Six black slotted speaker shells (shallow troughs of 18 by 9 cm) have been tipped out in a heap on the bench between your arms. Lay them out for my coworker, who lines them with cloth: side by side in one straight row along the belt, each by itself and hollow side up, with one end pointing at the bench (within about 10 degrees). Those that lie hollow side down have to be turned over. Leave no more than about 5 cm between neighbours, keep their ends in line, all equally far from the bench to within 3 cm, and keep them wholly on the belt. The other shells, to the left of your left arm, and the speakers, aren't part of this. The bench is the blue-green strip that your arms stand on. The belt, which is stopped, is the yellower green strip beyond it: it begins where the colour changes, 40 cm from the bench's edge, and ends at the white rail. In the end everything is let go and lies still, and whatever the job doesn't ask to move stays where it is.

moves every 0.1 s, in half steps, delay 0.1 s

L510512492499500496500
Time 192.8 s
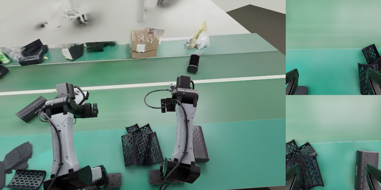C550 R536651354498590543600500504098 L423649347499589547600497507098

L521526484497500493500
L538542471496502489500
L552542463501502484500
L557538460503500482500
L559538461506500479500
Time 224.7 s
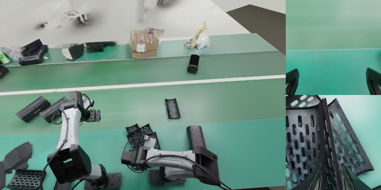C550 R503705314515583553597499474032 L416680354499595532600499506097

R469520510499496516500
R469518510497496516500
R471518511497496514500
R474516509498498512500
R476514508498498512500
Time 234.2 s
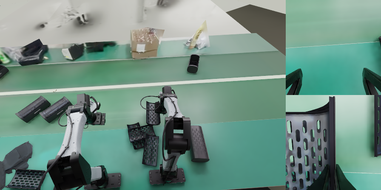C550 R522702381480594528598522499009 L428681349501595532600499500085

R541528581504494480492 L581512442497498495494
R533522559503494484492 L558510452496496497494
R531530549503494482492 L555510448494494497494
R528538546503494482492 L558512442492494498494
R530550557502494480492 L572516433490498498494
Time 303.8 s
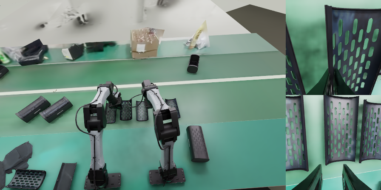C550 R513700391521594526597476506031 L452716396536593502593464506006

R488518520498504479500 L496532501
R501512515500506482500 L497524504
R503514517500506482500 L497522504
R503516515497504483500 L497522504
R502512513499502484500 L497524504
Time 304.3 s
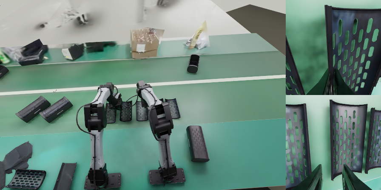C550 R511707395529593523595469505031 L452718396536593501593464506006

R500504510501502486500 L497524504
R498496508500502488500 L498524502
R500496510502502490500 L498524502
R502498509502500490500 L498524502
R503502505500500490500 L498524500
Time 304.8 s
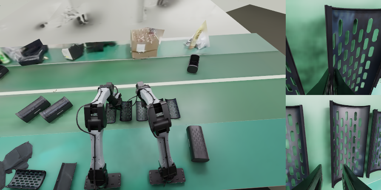C550 R511709396532592523594466505031 L452719397536593502593464505006

R505506505500500490500 L496518497
R503504505500500492500 L496510497
R503500505502500492500
R501496504502500492500
R501494504502500492500
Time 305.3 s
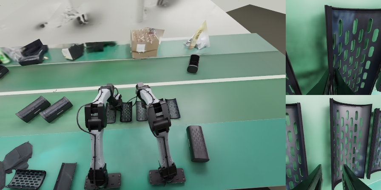C550 R511710396533592522594465505031 L451721396536593501593464505006

R502494502502500492500
R502496502502500492500
R502494502
R498496502
R498494502
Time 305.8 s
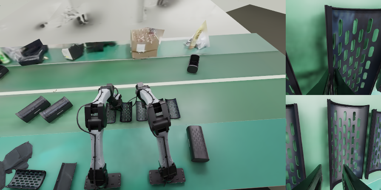C550 R512710397535591523593463505031 L451721396536593501593464505006

R498496502
hold
hold
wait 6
R504514501500500502500 L500498500500500502514
R505528507499500504500 L500498500500500502512
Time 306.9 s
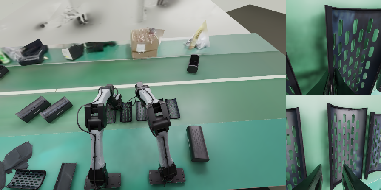C550 R511710397536590524592462505031 L451721396536593501593464505008

R512550511 L498488500500500500509
R516572513499498506500 L500478502
R520570512499498506500 L493450497
R520560512499496506500 L485424491
R512538512501496504500 L487422491
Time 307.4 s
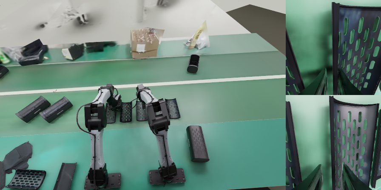C550 R514718398536591522592462504031 L449721395534594499594466507017

R504524509501494504500 L490410488
R502520502499494504500 L495406485505504497500
R505520497497494504500 L498404481505504497500
R505522495495496503500 L499410485507504497500
R505522493495496503500 L499418485507506497500
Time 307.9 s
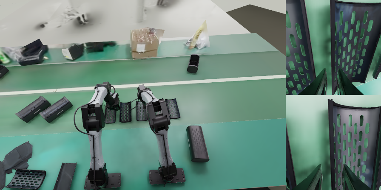C550 R514719400536590524593462504031 L447712393534594499594466509017

R505520495495496503500 L500430488507506497500
R505520495495496503500 L500436490507506497500
R505520495495496503500 L500438492507506497500
R505520495495496503500 L502438492507504497500
R505516495 L502436492507504497500
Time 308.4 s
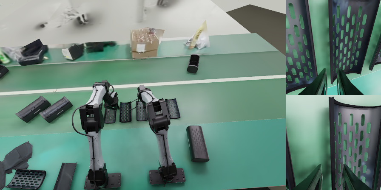C550 R514721399535591523593463505031 L446709391534594498594466509017

R502510498 L502434492507504497500
R500504502 L501438494509504498500
L503444496509506498500
L503450496509506498500
L505454497507506497500
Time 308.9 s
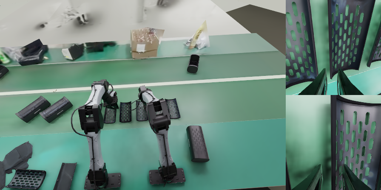C550 R515722399534591522593464507031 L445706390534594498594466509017

L504456499507504497500
L504456499507504497500
L504460501507504497500
L504470499505504497500
L504486499
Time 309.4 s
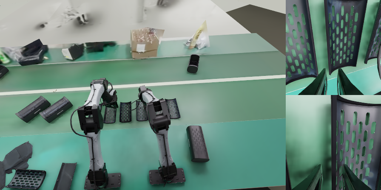C550 R515722399534591522593464507031 L445700390534594501594466506017

L505500497
L504506499
L504506501
L504506501
L502506500
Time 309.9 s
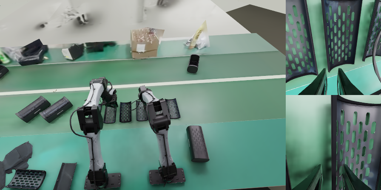C550 R515722399534591522593464507031 L446699390535594501594465505017

L502506502
L500506502
L500506502
L500506502
L500506502
R500500500500500500469 L500506500
R500500500500500500469 L500506502
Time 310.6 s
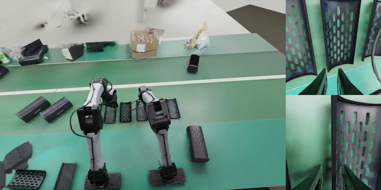C550 R515722399534591522593464507014 L446699390536593501593464505017

R500500500500500500487 L500506500
R500500500500500500494 L500506500
R500500500500500500494 L500506502
R500500500500500500494 L500506502
R500492500 L500506500
R500484500 L500506500
R498462500 L500506502
R494440497 L500506502
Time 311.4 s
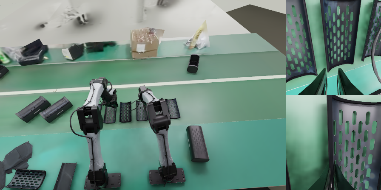C550 R515722399534591522593464507007 L446699390536593501593464505017

R491432496 L500506500
R487428495 L500506500
R489438496 L500506500
R491446496 L500504500
R492448500506502501494 L500504500
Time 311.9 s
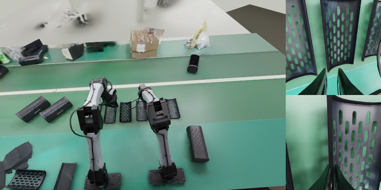C550 R515718398535592519593463508007 L446699390536593501593464505017

R491450502508502502494 L500504500
R491450504510502502494 L500504500
R491454504510502502494 L500504500
R491454506510502502494 L500504500
R493458507510500502494
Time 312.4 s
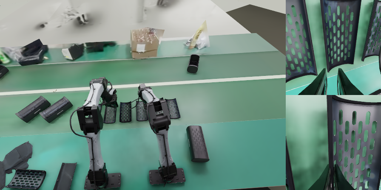C550 R515716398535592519593463507007 L446699390536593500593464505017

R495472505506500501494
R500492500
R502506498
R502510498
R502510498
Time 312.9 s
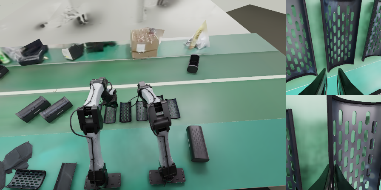C550 R514711399534591522593464506007 L446700390536593500593464505017

R502510500
R502510500
R502510500
R502510500
R500510500
R502510500
R496518497497500504494
R491526492497500507494
R487546491494500511494
R484564487493502513494
R486566489493502513494
R487560491496502509494
R490544498498500508494
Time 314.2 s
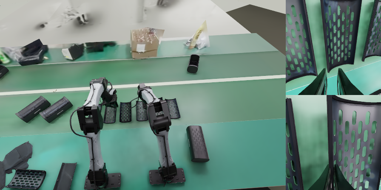C550 R513717397531593519594467507007 L446700390536593500593464505017

R490530500498500508494
R492526498498500508494
R493524497499500506494
R493524497499500506494
R493524495497500506494
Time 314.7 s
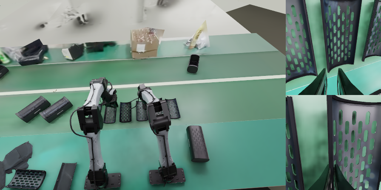C550 R512718397530593520594468506007 L446700390536593500593464505017

R494520497497500506514
R496514499497500504512
R498510498500500502510
R498506498
hold
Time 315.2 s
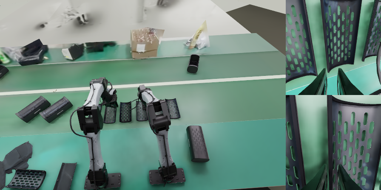C550 R512721396528594519595470507018 L446700390536593500593464505017

hold
R496486499
R493474497
R489440486
R486402477
R485360464
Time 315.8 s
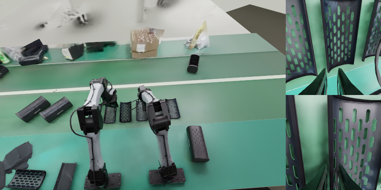C550 R511720395529594517595470507018 L446700390536593500593464505017

R486324457
R495348464506500501527
R501376464504502501527
R505408462498502498515
R505436466
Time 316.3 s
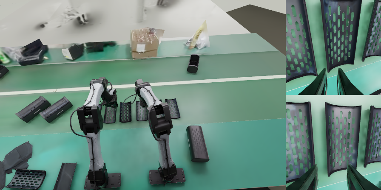C550 R509701391528594519595471506044 L446700390536593500593464505017

R503442476
R503448482
R504448489
R502448490
R501454494506500501500
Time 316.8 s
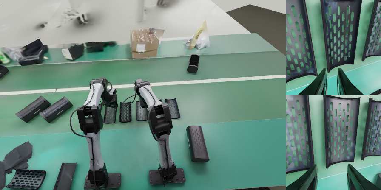C550 R509697389529594517595470506044 L446700390536593500593464505017

R501468496
R502488498
R502504498
R502508500
R502508502
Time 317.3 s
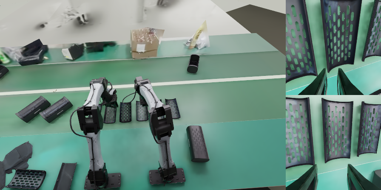C550 R509692388528594519595471506044 L446700390536593500593464505017

R502508502
R502508502
R502508502
R502508502
R502508502
R502508502
R502506502
R502506502
R502506502
R500506502
R500506502
R500506502
R500506502
R500506502
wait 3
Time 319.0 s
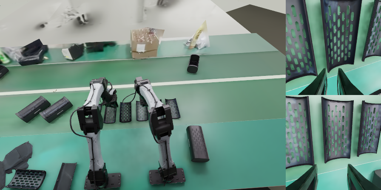C550 R509693388528594519595470506044 L446700390536593500593464505017

done
